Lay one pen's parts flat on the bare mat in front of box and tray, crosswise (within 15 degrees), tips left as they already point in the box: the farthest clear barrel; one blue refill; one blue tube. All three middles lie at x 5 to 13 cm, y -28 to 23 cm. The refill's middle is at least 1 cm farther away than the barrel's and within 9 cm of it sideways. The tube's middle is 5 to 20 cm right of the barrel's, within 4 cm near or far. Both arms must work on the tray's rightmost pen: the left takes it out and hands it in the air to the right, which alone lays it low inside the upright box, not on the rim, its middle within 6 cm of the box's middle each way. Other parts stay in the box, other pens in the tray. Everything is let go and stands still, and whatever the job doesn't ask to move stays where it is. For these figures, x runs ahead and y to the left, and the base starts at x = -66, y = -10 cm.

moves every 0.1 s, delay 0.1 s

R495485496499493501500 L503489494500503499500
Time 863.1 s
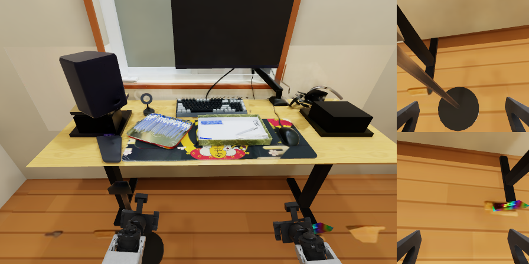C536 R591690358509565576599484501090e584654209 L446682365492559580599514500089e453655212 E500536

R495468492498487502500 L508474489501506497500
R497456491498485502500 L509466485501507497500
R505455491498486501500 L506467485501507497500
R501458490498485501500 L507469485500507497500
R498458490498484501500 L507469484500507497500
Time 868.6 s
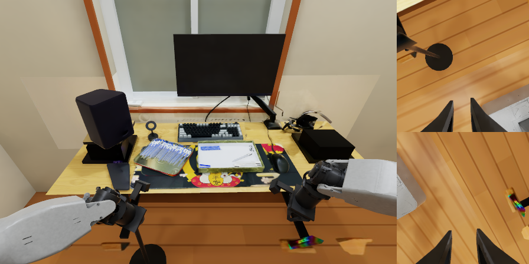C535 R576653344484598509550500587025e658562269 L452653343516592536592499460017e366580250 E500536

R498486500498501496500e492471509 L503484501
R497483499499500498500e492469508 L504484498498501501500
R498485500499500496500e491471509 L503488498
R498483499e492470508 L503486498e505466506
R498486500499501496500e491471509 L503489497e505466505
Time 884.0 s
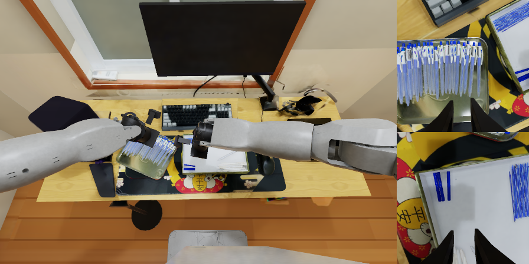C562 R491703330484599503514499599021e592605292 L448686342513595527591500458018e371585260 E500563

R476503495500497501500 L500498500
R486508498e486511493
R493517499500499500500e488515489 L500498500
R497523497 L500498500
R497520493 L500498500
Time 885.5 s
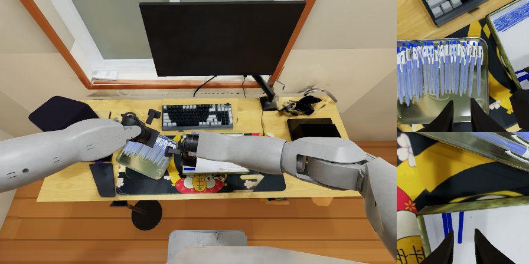C562 R481718328483598502509500600021e578617285 L448686342513595527591500458018e371585260 E500563

R500500498 L500498500
R502501497
R501499499
R501498500 L500498500
R501498501 L500498500
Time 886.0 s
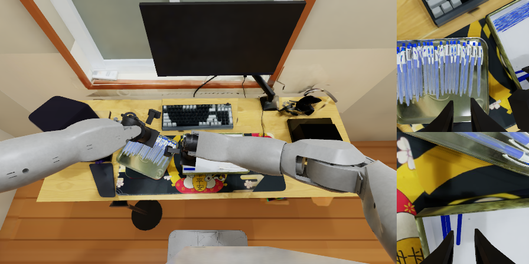C562 R481718328482598502509500600021e578618284 L448686342513595527591500458018e371585260 E500563

hold
L500498500
L500498500
hold
L500498500
L500498500
L500498500
R501504499 L500498500
R502508498
R501509498 L500498501
R499508497
R498506498e497506491 L500498500
R498505498e497507490
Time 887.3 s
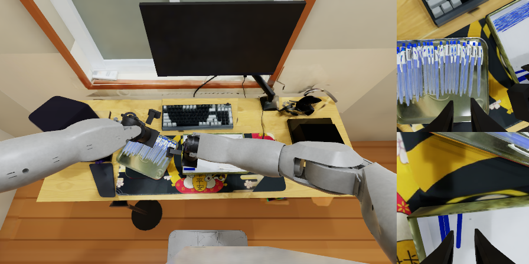C562 R482722328483599502510500600021e577619283 L448686342513595527591500458018e371585260 E500563

R499507495
R499506496
R498502499
R497499500 L500498500
R497498499
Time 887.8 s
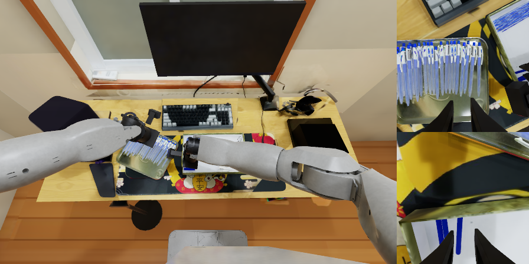C562 R483725328483599502510500599021e576621280 L448686342513595527591500458018e371585260 E500563

R498497499 L500498500
R498497500
R499498500 L500498500
R499498500
R499498499
R499498499 L500498500
R499498500
L500498500
R499498499
R499497500
R500498500 L500498500
hold
R500501500
R500503500
R500505499
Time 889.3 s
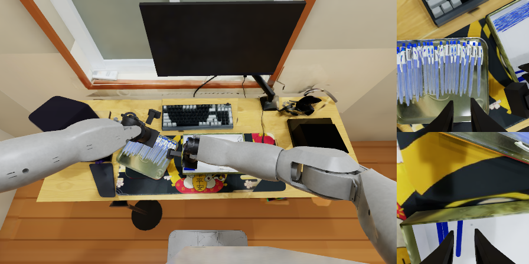C562 R482726328482598502510500600021e576622280 L448686342513595527591500458018e371585260 E500563

R500506498
R500505499 L501498500
R500503500e498504493 L501498500
R500500500500500500479e499504494
R500500497500500501479
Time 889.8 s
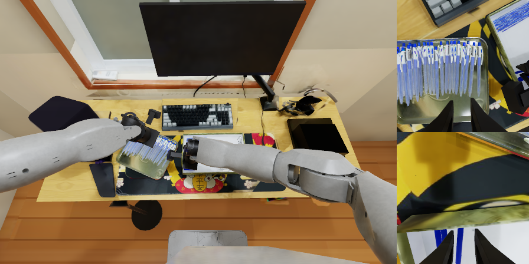C562 R482728327482598502509499600015e574623279 L448686342513595527591500458018e371585260 E500563

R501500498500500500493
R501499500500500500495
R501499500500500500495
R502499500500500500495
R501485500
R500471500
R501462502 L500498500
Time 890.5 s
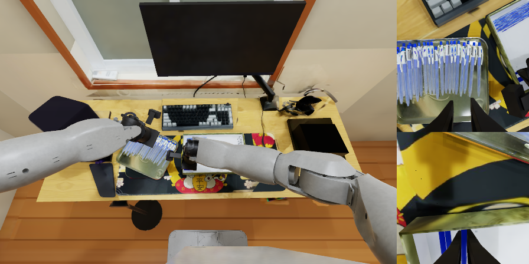C562 R481726325482598502508500600006e575623278 L448686342513595527591500458018e371585260 E500563

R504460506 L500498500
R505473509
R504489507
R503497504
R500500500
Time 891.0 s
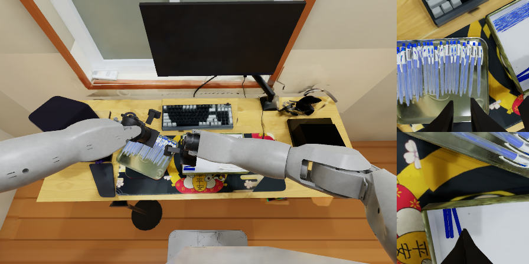C562 R481714327481598503508499600000e581620281 L448686342513595527591500458018e371585260 E500563

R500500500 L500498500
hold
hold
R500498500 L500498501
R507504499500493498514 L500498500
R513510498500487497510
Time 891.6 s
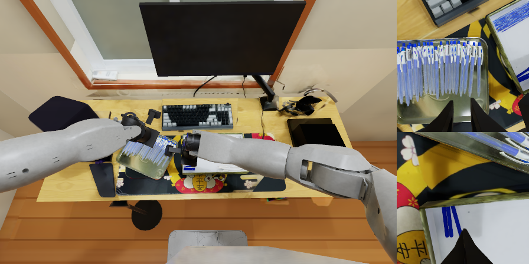C562 R482716327482598502507499600001e581620281 L448686342513595527591500458018e371585260 E500563

R511506502501491497508
R508501509502492498507 L500498501
R507500509502490498508e499497501 L500498500
R507502505501490498505e499500498
R505504500500495499500
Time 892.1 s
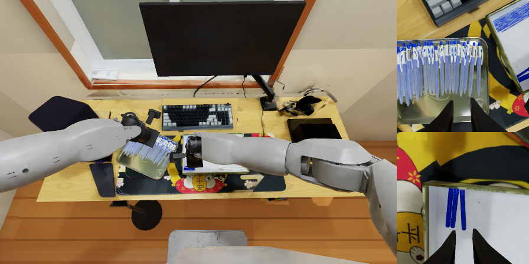C562 R488720327487599500488499599018e581617284 L448686342513595527591500458018e371585260 E500563

R503506496 L500498500
R500506499 L500498500
R498505501e496509488
R498504501e496511487 L500498501
R498508496
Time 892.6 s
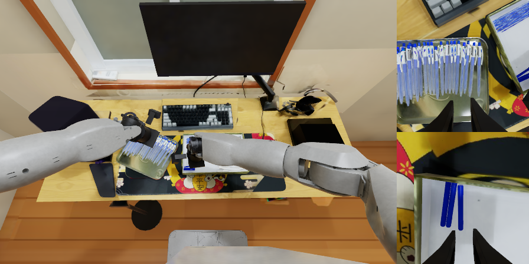C562 R489723327488599499485499599018e580619282 L448686342513595527591500458018e371585260 E500563

R500507494
R499502498
R498497501
R497497502
R498497502
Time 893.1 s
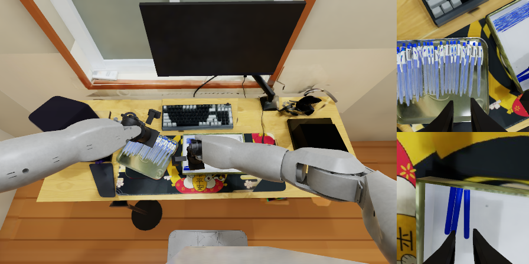C562 R489726325488599498485500599018e579622279 L448686342513595527591500458018e371585260 E500563

R498496502 L500498500
R498496501
R499497501
R500498501 L500498500
R500498501
R500498501 L500498500
R500498500 L500498500
R500498500
R500498501 L500498500
R501498501 L500498500
R500498500
R500498500 L500498500
R500499503
R499500505 L500498500
R499503504 L500498500
R499504501 L500498500
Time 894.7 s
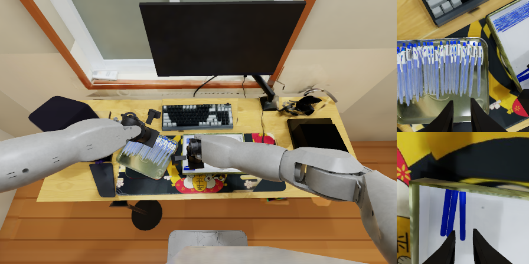C562 R489727326488599498485500599018e578622279 L448686342513595527591500458018e371585260 E500563

R499505499e496506491 L500498500
R500504499e497507490 L500498500
R500505494 L500498500
R501504492 L500498500
R500502493 L500498500
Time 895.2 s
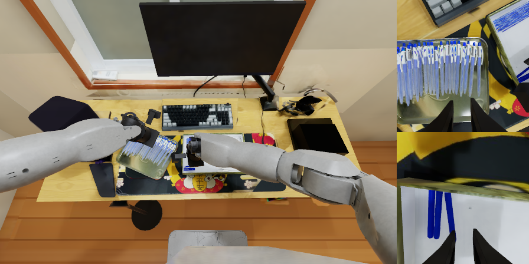C562 R488727329488599500485498599018e576623278 L448686342513595527591500458018e371585260 E500563

R500502493
R500502494
R500502494 L500498500
R500501495 L500498500
R500501495 L500498500
R500501495
R500501496
R500501496 L500498500
R500500496
R500500496
R500501496
R500500496
R500500496
R501501496
R500496497
R500491498
R501493496
R500495497
R503499504
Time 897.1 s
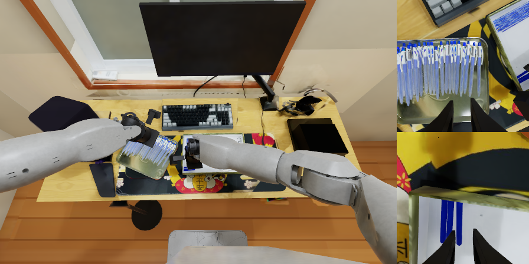C562 R486727326487599498484500599018e576624278 L448686342513595527591500458018e371585260 E500563

R504501507
R504500508
R504501508e498502495
R504502508e498503495
R505503506
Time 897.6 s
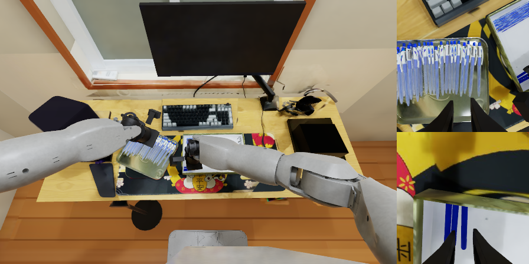C562 R486728325487599496485502599018e576625276 L448686342513595527591500458018e371585260 E500563

R504501506
R506501507
R506501507
R506501507
R506501507
R506501506
R506501507
R506501507
R505501506
R506501506
R506501507
R506501507
R504493504
R502485501
R504485503
R508489509
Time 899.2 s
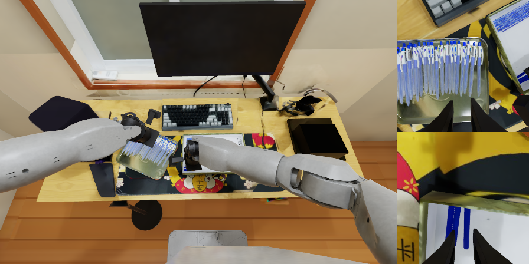C562 R485726323487599497484501599018e576625276 L448686342513595527591500458018e371585260 E500563

R510492513
R509494512
R505493511
R502492511
R502492511
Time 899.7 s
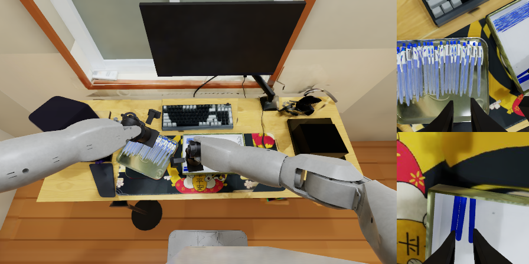C562 R488726323487599496484502599018e578625276 L448686342513595527591500458018e371585260 E500563

R502493511
R502494508
R502496505 L500498500
R502498502 L500498500
R501498501
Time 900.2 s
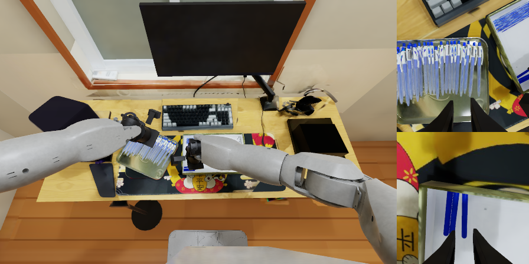C562 R488725325488599498484500599018e578624276 L448686342513595527591500458018e371585260 E500563

R500498500
hold
hold
R500498500
R500498500
R500498500
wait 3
R500501500
R500504499
R499504498
R499502499
R498500498
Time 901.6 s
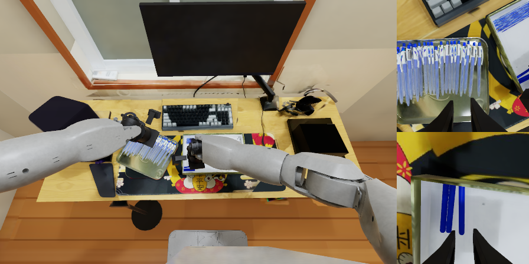C562 R490726326489599498485500599018e579624276 L448686342513595527591500458018e371585260 E500563

R497500497
R497499498
R498499498
R498499499
R498498499
R499498500
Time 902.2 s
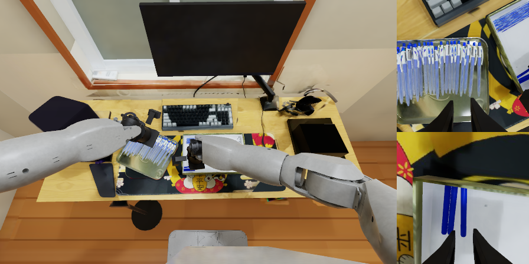C562 R489727325488599498485500599018e578625276 L448686342513595527591500458018e371585260 E500563

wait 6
R500501500
R500504500
R500505500
R500505499
R499503499
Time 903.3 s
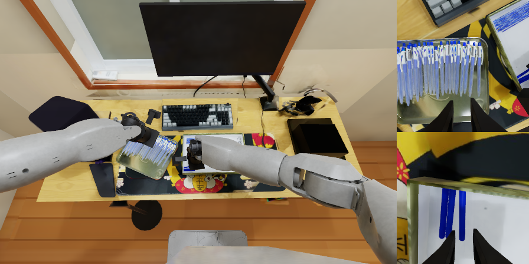C562 R489728326488599498485500599018e577625276 L448686342513595527591500458018e371585260 E500563

R500502499
hold
hold
hold
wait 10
R500499500501500500482
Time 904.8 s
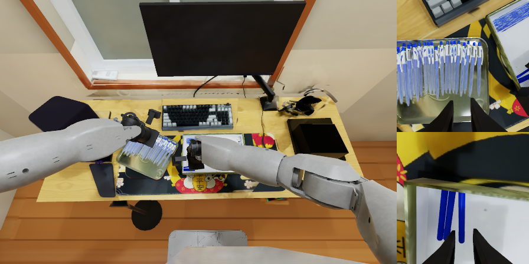C562 R489729326488599498485500599018e577625275 L448686342513595527591500458018e371585260 E500563

R500499500501500500482
R501500500500500500495
R501499498
R501499498
R501499498
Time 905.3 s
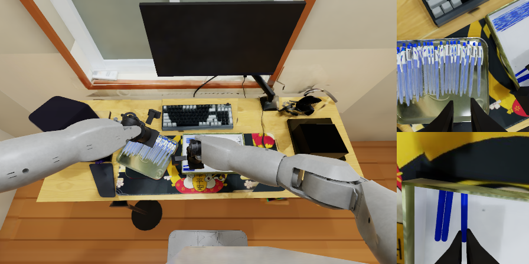C562 R488729327487599499485499599005e577625275 L448686342513595527591500458018e371585260 E500563

R501499498
R501485499
R501472498
R499461502
R502458510
R503470514
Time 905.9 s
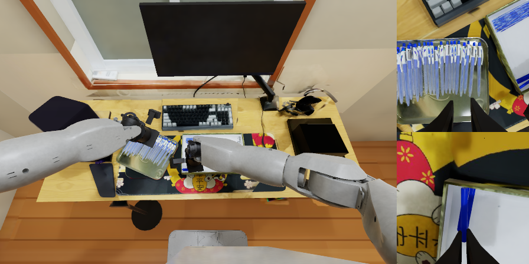C562 R488722322488599496484502599005e580624276 L448686342513595527591500458018e371585260 E500563

R502484512
R502494507
R500496503
R501496502
R500496502
R501497502
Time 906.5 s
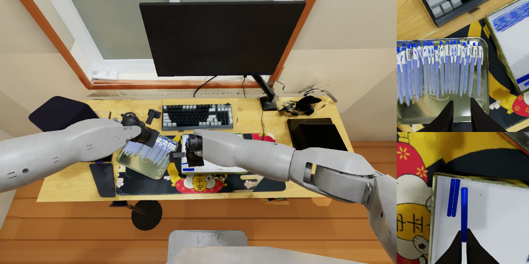C562 R488716325488599498485500599005e583621278 L448686342513595527591500458018e371585260 E500563

R500497502
R499497501
R499498500
hold
R499498500 L500498500
R499498501
R500498500
R499498500
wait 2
R500498500
R512498491500502500497
R524498482
R534501476500503500497
R539504477500504499497
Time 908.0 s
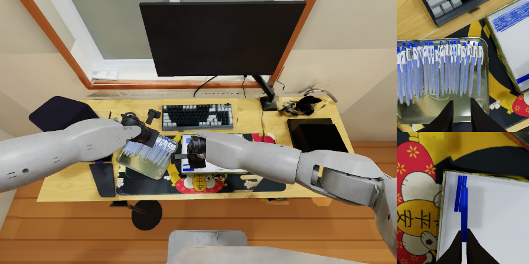C562 R491714322486599499486499599005e589622276 L448686342513595527591500458018e371585260 E500563

R539504475499504499497
R534502475499504499497
R532499478500504500497
R532499478500504500497
R534501476499503499497
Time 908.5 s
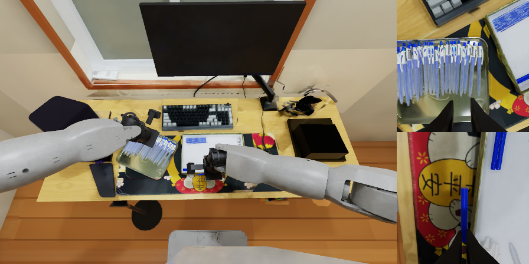C562 R508715311487599500492499600005e605622266 L448686342513595527591500458018e371585260 E500563

R535505476499503499497
R534506476499504499497e526500470
R531506478499504499497e523500470
R520520482
R510533488
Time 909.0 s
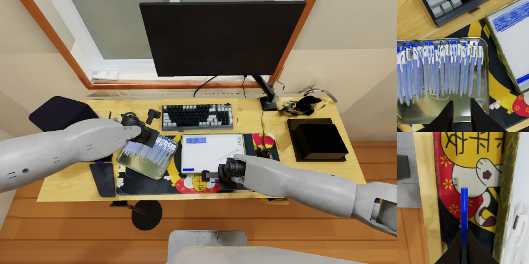C562 R522718302487599500499500600005e616623255 L448686342513595527591500458018e371585260 E500563

R502528496
R496516496
R495508498
R497506500
R499506501
